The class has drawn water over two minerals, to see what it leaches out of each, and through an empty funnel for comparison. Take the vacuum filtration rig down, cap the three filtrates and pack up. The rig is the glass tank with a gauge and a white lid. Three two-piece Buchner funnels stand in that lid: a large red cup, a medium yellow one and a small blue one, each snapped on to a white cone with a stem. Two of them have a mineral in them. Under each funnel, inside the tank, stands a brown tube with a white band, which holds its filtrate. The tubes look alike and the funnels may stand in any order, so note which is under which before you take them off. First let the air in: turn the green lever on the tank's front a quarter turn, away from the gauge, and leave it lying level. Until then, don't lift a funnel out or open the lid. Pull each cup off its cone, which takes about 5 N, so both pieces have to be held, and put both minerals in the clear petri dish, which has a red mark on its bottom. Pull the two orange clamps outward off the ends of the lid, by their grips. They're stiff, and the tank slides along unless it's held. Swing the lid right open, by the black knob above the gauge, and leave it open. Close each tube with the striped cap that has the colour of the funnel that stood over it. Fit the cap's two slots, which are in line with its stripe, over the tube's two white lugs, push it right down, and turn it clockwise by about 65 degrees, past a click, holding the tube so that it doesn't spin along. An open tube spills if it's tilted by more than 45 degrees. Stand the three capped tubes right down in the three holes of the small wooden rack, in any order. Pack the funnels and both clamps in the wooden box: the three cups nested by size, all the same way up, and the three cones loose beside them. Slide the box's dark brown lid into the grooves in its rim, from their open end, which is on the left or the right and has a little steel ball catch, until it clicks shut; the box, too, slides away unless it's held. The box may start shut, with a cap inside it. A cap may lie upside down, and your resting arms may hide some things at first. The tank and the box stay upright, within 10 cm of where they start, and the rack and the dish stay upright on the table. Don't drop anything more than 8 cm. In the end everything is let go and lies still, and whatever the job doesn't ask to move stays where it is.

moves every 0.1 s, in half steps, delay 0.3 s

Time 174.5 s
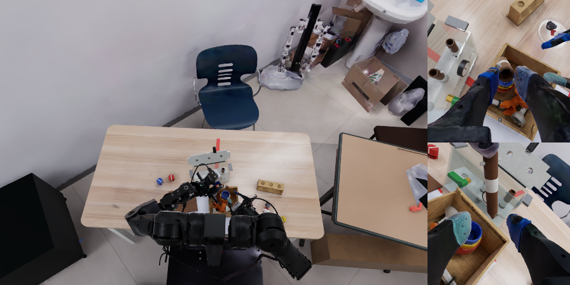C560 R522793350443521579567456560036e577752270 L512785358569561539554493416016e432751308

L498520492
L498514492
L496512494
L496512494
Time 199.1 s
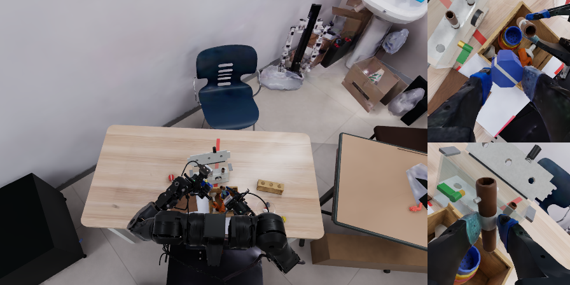C560 R514795359446517582569454555016e570759276 L498780353549582531569486429029e435755304

L528496498504506498490
L522496503
L514498503502502498490e495490518
L508504506e491486515
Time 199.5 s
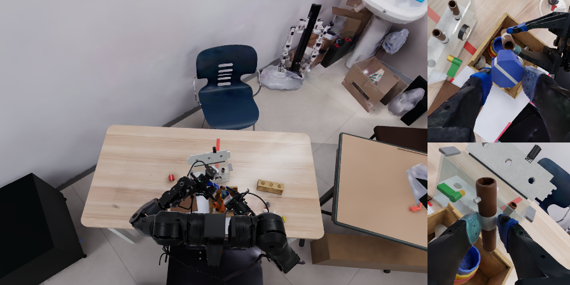C560 R514795359446517582569454555016e570759276 L504778352552580530563487424029e436755308

L502510506
L506514504
L506510504
L502508504
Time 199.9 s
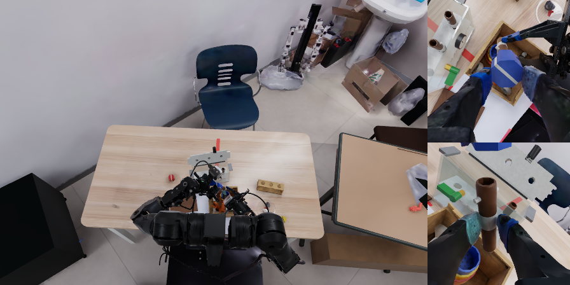C560 R514795359446517582569454555016e570759276 L507778353554579530562488422029e437755311

L504506504
L502504504
Le496494506
Le496494506
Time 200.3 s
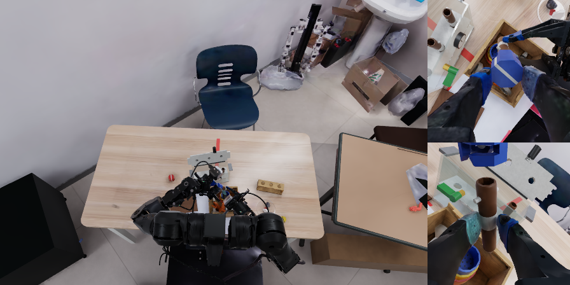C560 R514795359446517582569454555016e570759276 L508780353553579530562487423029e437755311

hold
hold
hold
L502502502498498500490
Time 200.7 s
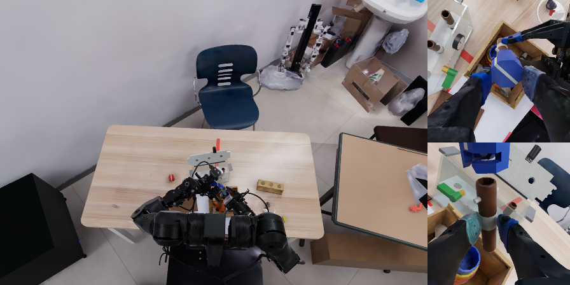C560 R514795359446517582569454555016e570759276 L509780353554579530562487422029e437755311

L504504500
L504510500496496500490
L506514502496494500490
L508516502
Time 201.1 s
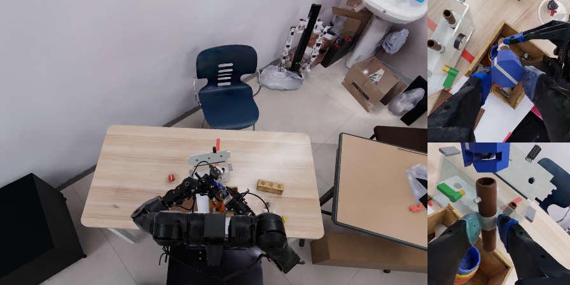C560 R514795359446517582569454555016e570759276 L508780353553579530563487423029e437755311

L508516504
L506516504500498500490
L506514502
L506512502
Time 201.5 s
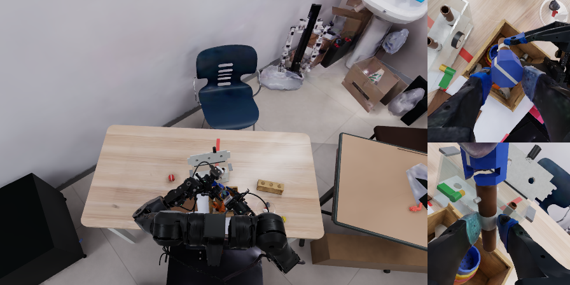C560 R514795359446517582569454555016e570759276 L509783354553580530565486425029e438755312

L504508502
L500504502
L500502500
hold
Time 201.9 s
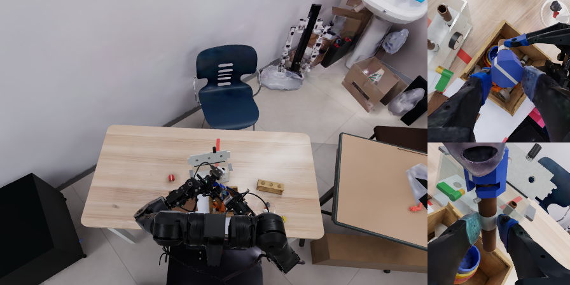C560 R515795359446517582569454555016e570759276 L510785354553580530565485426029e439756311

L502506502
L504510502
L504512502
L506514502
L506514504502502500490
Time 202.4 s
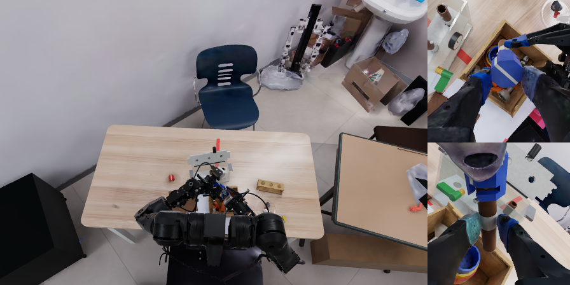C560 R515795359446517582569454555016e570759276 L511786354552580530565485426029e439756311

L506512502
L504510502
R498500498496488496490 L502508500506512504490
R498500498492478494490 L500508500512524507490
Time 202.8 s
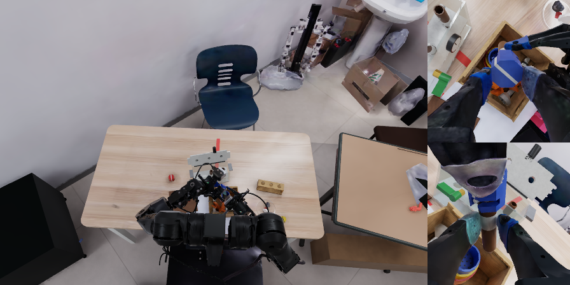C560 R515795359446517582570454555016e570759276 L512788355553579530565485425029e440757311

R496494500490472495490 L500504500514530507490
R494492504490474497490 L500500502516532507490
R494492502490474497490 L498500502516532507490
R494492502490474495490 L498500502517530509490
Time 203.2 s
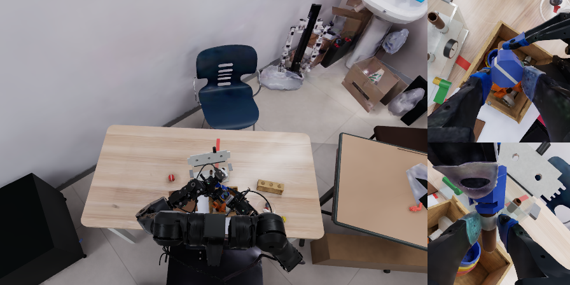C560 R515796358440523576563455563016e573758278 L513789354555579528556490418029e440756312

R494492502492472494490 L500500502515530509490
R494492502492474496490 L500500502514532507490
R494492500490474497490 L500500502516532507490
R494492500490474497490 L500500500516530507490
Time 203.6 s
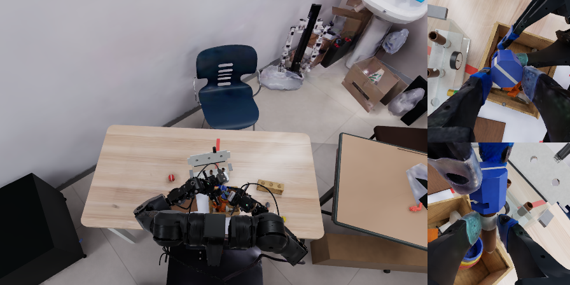C560 R515796358428532562548458577016e578756283 L513789355556579525537502407029e438754314

R496492502490474497490 L498500502514530507490
R494492500488474499490 L500500502514532507490
R494492502494484500490 L500500502510518503490
R494492502498494502490 L500500502504506502490
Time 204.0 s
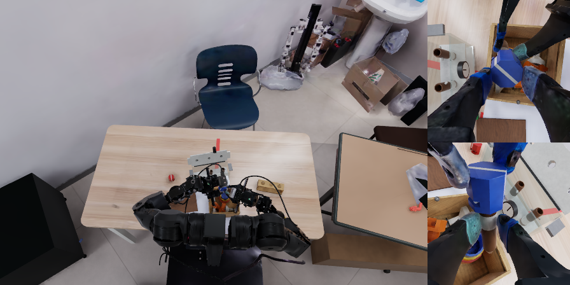C560 R515797357421540546532463587016e581755289 L513789355557579520515514402029e437752317

R494494496 L500502496
R494494496 L500502496
R494494496 L500502496
R494494496
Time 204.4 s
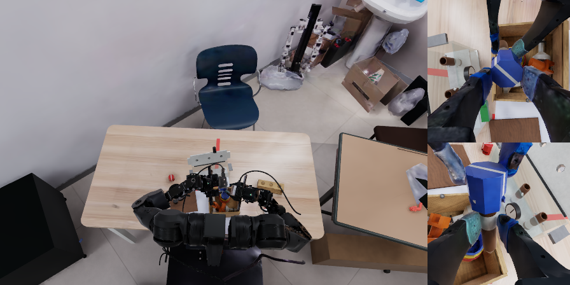C560 R515796358418543538524466591016e582754293 L513789356558579519506519402029e436751318

R494494498
R494494498
R494494498
R496494498
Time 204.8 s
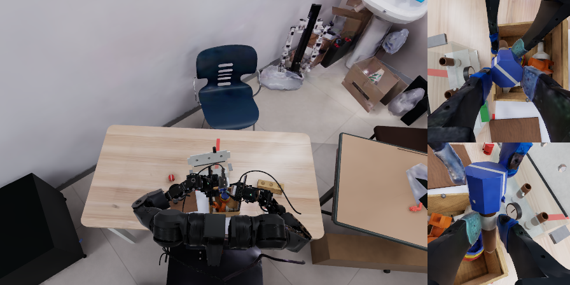C560 R515796358418543537523466591016e582754294 L513789356558579519505519402029e436751318

R496494500
R496496500
R496496500
R496496500
R496496498
R496496500
R496496500
R496496500
R498496500
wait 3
L498502502500498500518
L498502502500498500518
R508510504502502494490 L500500502498498500513
R522528505499506486490
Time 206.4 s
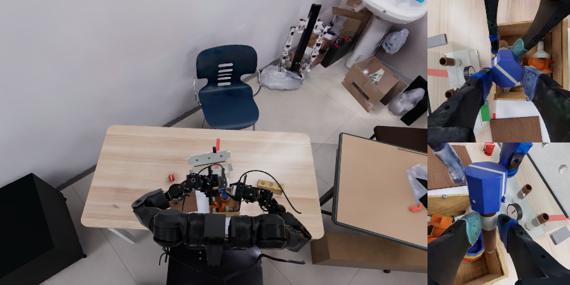C560 R514795357416541536523467592016e582754294 L512789356558580518504520402031e436750319

R518524503499504488490 L502498502
R514516501500502494490
R510512501
R504506500 L498488498
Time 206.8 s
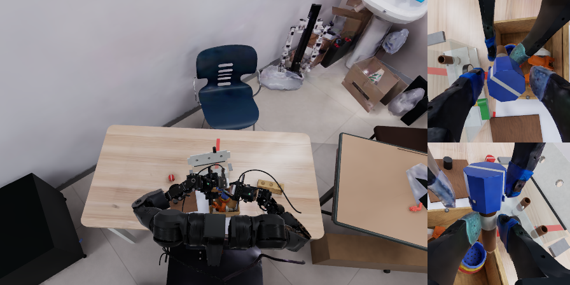C560 R512793357415538535523467591016e581754294 L512789355557580518504520402045e436750318

L492480496
R504502500500502500490 L480468495502496498500
R508502502500506500490e514486505 L468462498502492498500
R520500505500514504490e520482497 L458476500500480494500
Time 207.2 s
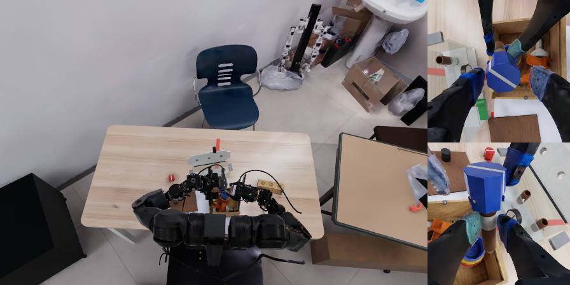C560 R514795358416541536523467591016e582754294 L512789355557580517503519402045e436750318

R532498506502520506490 L450492505498472492500
R545496512504530508490 L444510505496466492500e458474458
R551498509505534510490 L444514507496464492500
R553496509505536512490 L442518505496464492500
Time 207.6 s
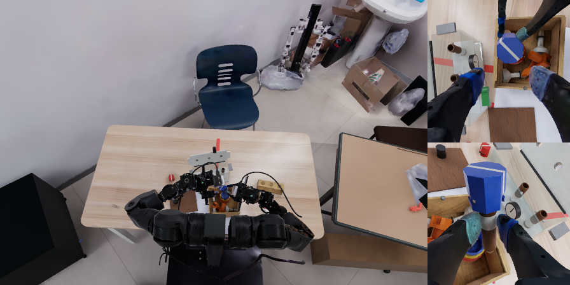C560 R517796358418540542530467589016e584752293 L506783355558578523514519403045e430747315

R553494509505536514490 L442518507496462492500
R553496509505536512490 L442520507494462492500
R555498511505536512490 L444520505493464490500
R557498511505536512490 L442520507495462490500
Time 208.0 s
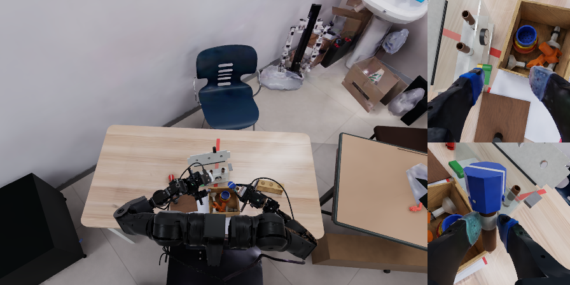C560 R527795361429533562553467578016e585750287 L495785358555575537540515410045e424742307

R557498511505538512490 L440522507496462492500
R557500511505538512490 L440522507494462492500
R555500511505536512490 L440522507494462492500
R557500511505538512490 L442520509496464492500
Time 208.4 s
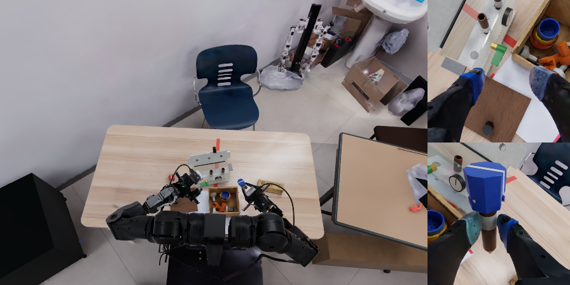C560 R538794364445525580574469560016e585750281 L485788360549572549563509423045e420737301

R557498511505538512490 L446520507496466492500
R557500511505536512490 L458516504496474494500
R559498511505538512490 L470510502496482496500
R559498511505538512490 L484504501498492498500
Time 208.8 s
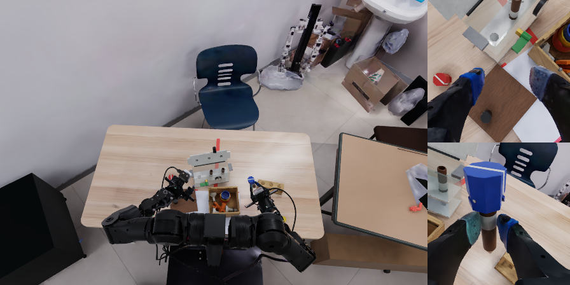C560 R550794366466519592589474538016e582751276 L474792362540570558581502442045e418734297

R557500511505538512490 L492502500
R559500511507538512490
R559498511507538512490
R559494513507538512490
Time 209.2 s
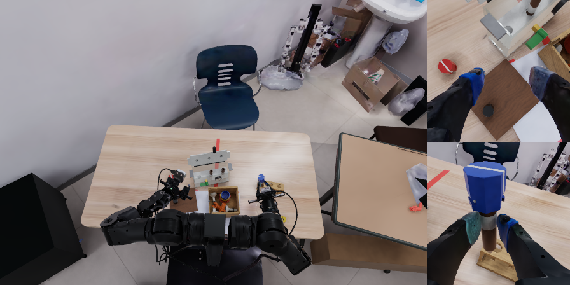C560 R561793369490514599597481512016e577754274 L469794362536571561587499450045e417733296

R557492515507538512490
R557496515507538510490
R557498515507536512490
R555500513507534512490
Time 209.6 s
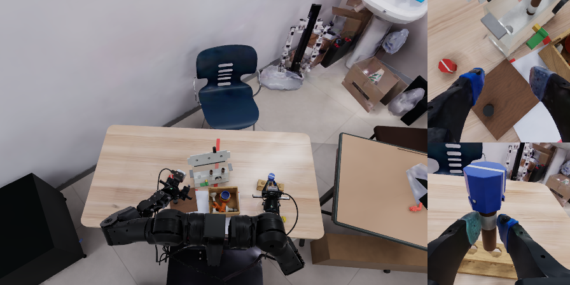C560 R573793370516511598598489486016e572757274 L469794362536571561587499451045e417733296

R549502511504530508490
R531502508502520506490
R518510507502512504490e477512515
R514516505502510504490e477512517
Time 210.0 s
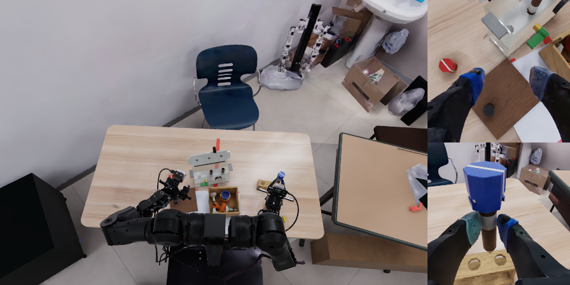C560 R584794372538509592592496462016e567761276 L469794362536571561587499451045e417733296

R510518505502508504490
R506508506
R504506506
R502510504
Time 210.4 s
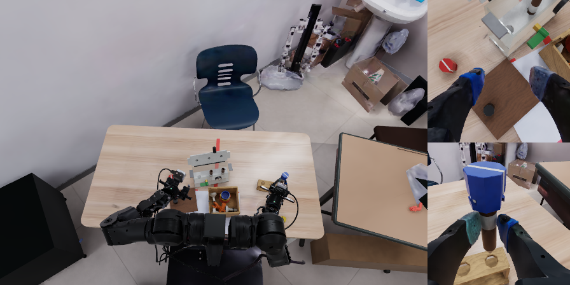C560 R589797373547511588588499453016e563763279 L469794362536571561587499451045e417733296

R500510504
R498510504
R498506506
R498504506
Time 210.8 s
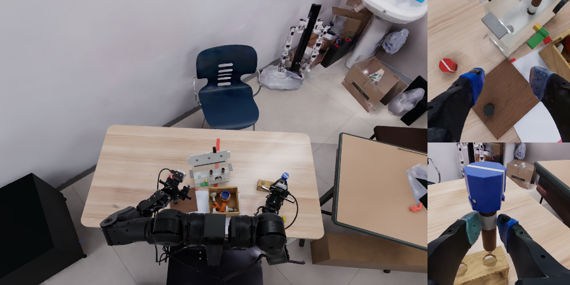C560 R589799373547510587588499452016e562764281 L469794362536571561587499451045e417733296

R498500504
R498498504
R498496504
R498496504
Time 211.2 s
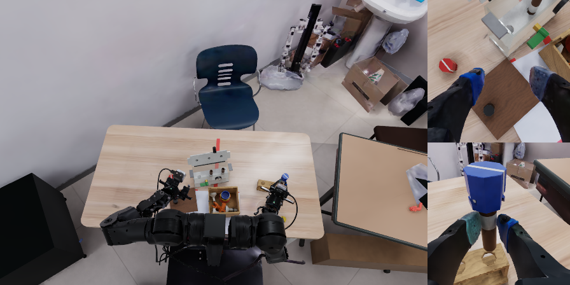C560 R590801373548510587588499452016e562764282 L469794362536571561587499451045e417733296

R498496504
R498498504
hold
hold
hold
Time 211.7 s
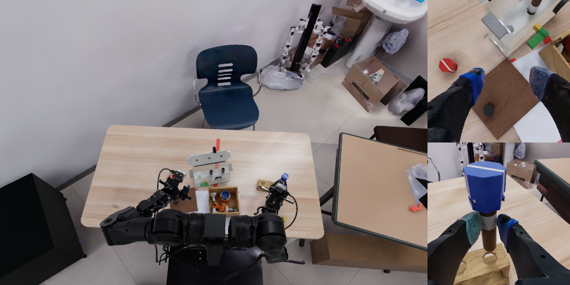C560 R589801373548510587588499452016e561764282 L469794362536571561587499451045e417733296

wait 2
R500502498
R498504496
R498508494
R498514496
R500518496
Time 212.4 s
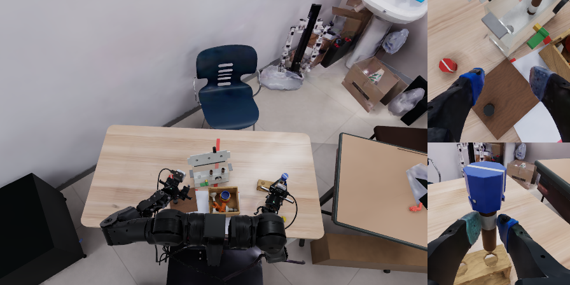C560 R589801373547509588588500452016e561764283 L469794362536571561587499451045e417733296

R500522500
R502526500
R502532500
R500532498
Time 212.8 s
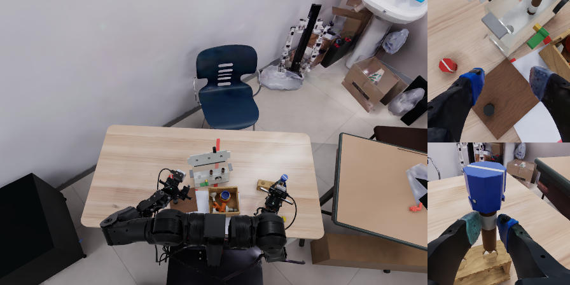C560 R589803373548509587588500452016e560765284 L469794362536571561587499451045e417733296

R498528498
R500524500
R500520500
R500518500
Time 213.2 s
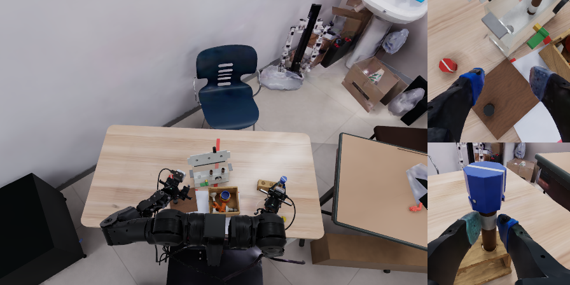C560 R589809372548509587588500452016e559766288 L469794362536571561587499451045e417733296

R498516500
R498512500
R498510500
R500512500
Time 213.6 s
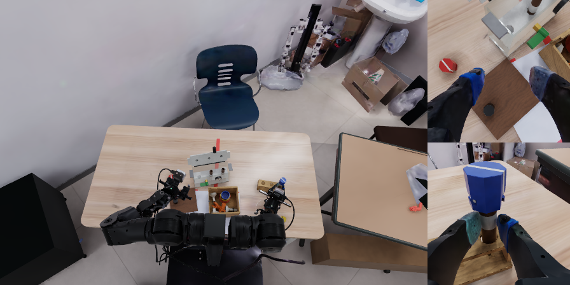C560 R589812372548509587588500452016e558766292 L469794362536571561587499451045e417733296

R500510500
R498504500
hold
hold
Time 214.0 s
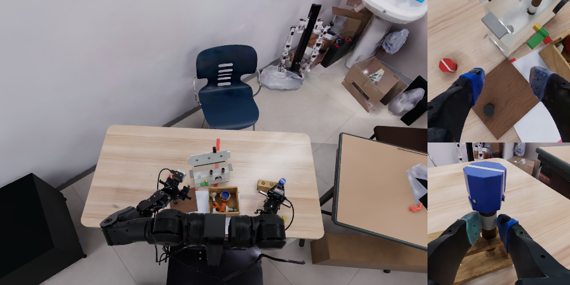C560 R590814372548509587588500452016e557766295 L469794362536571561587499451045e417733296

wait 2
R500502500498500500514
R500502500500500500513
R500500498500500500510
hold
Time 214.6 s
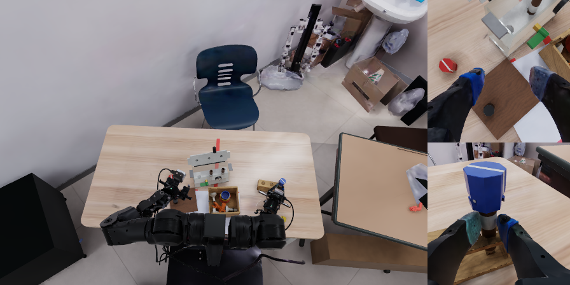C560 R589815373548509587588500452018e557766295 L469794362536571561587499451045e417733296

hold
R502504498
R497500488
R491494480
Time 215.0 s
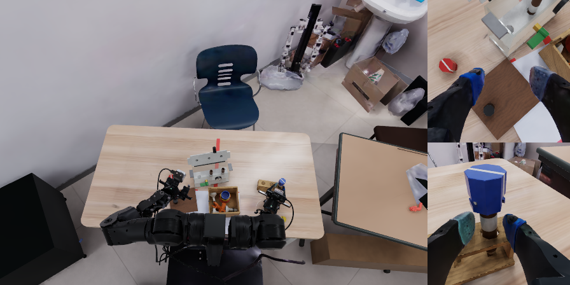C560 R589814373548509587588500452029e557766295 L469794362536571561587499451045e417733296

R480488461
R471482450
R455480454494496500500
R446476469488492501500
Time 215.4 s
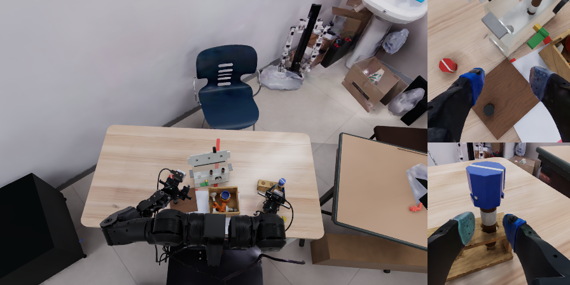C560 R588814370548509587588500452029e557766291 L469794362536571561587499451045e417733296

R436470496484484503500
R431470512480480503500
R449474517486484501500
R447474519484484501500
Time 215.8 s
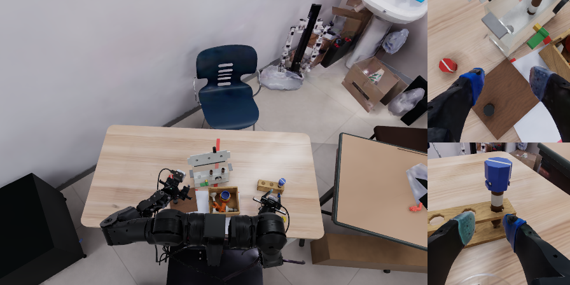C560 R579811362545516588589497455029e557764278 L469794362536571561587499451045e417733296

R439478517478482501500
R443472519484484501500e500498494
R445476519484484501500e492502498
R441478517478484503500
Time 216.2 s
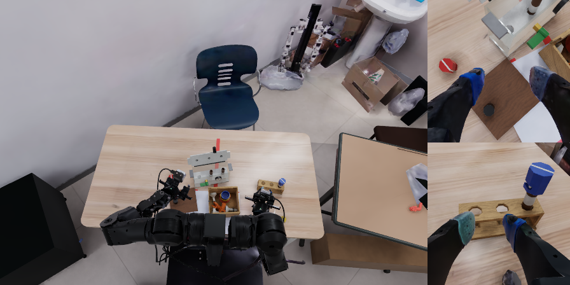C560 R567807365534530589594492466029e559762273 L469794362536571561587499451045e417733296

R447474519484484503500
R443470525486484501500
R441474525480482499500e483512527
R443472525486484503500e475512523
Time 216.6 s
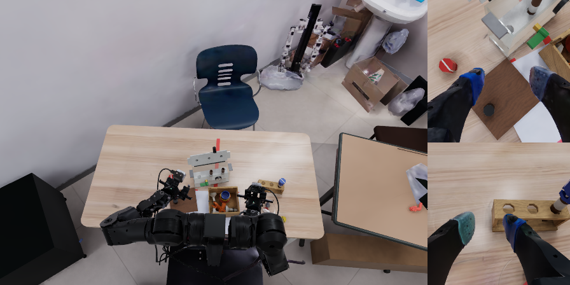C560 R555805368523545586597490479029e560762273 L469794362536571561587499451045e417733296

R445474525484486505500
R439480525478482501500
R441476527486482501500
R441482525486484501500
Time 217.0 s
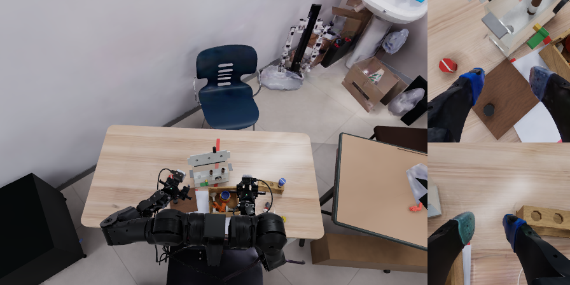C560 R544802371513557581599488492029e558764278 L469794362536571561587499451045e417733296

R435490524478482501500
R441486525484484503500
R443488525484484501500
R435494522478482499500
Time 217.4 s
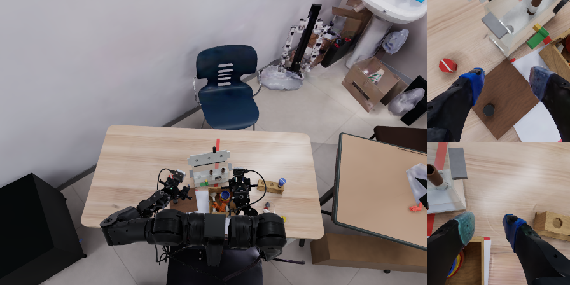C560 R532799375504569573599489505029e556766287 L469794362536571561587499451045e417733296

R441490523482484501500
R445490523482484501500
R445496519480484501500e488482571
R445492521484486501500e492478571
